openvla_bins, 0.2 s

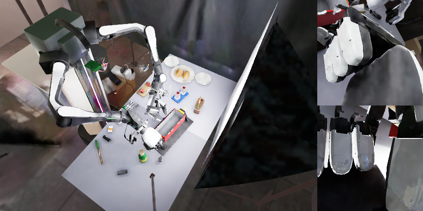R -28 214 1168, 33 21 92, -76 -52 39, 18, tips 34 91 71, 35 46 75, 22 74 4, 40 70 -7, 51 71 -24. L 25 66 1252, 40 77 51, -66 62 -42, 39, tips 34 -101 84, 36 -35 86, 20 -70 21, 33 -71 6, 48 -69 -7. Camera 1161, 0 -56 -83

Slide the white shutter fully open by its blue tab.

128 128 128 128 128 128 0 128 128 128 128 128 128 128 128 128 128 128 128 128 128 128 132 138 135 127 127 127 93 128 128 128 128 128 128 128 128 128 128 128 128 128 128 128
